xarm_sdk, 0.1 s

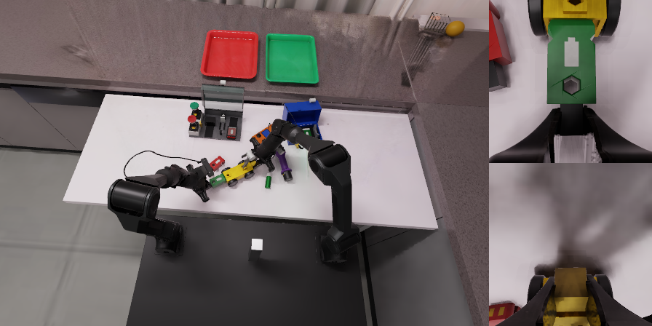R 309 1 32, -24 41 -88, -86 -52 0, 22. L 203 182 37, 23 -38 -89, -86 -52 0, 16. Camera -179 37 995, 46 0 -89, 5 -100 2
right.set_servo_cartesian([309.4, 0.9, 32.0, -179.7, 28.1, -58.8])
right.set_gripper_position(187)
left.set_servo_cartesian([202.7, 182.1, 36.8, -179.7, -26.5, -58.9])
left.set_gripper_position(135)

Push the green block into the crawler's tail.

right.set_servo_cartesian([308.5, 2.0, 31.8, -179.7, 28.2, -58.9])
right.set_gripper_position(0)
left.set_servo_cartesian([203.7, 177.6, 33.7, -180.2, -27.3, -59.1])
left.set_gripper_position(0)
